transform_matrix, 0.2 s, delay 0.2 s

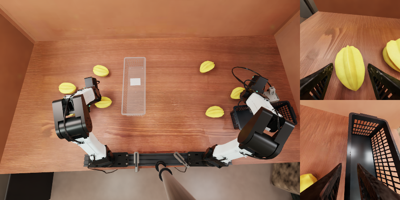R 266 -533 68, -3 -71 -71, -98 -10 14, 36. L 271 456 39, -15 82 -56, 98 17 -1, 82. Camera 30 25 896, 31 1 -95, -1 -100 -2
right matrix: 0.172 -0.985 -0.031 0.266 -0.700 -0.100 -0.707 -0.533 0.693 0.143 -0.706 0.068; gripper: 0.036
left matrix: -0.091 0.985 -0.149 0.271 0.551 0.174 0.816 0.456 0.829 -0.008 -0.559 0.039; gripper: 0.082

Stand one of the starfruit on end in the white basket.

right matrix: 0.180 -0.983 -0.023 0.266 -0.706 -0.113 -0.699 -0.505 0.685 0.142 -0.715 0.100
left matrix: -0.031 0.990 -0.140 0.269 0.561 0.133 0.817 0.454 0.827 -0.053 -0.559 0.048; gripper: 0.060
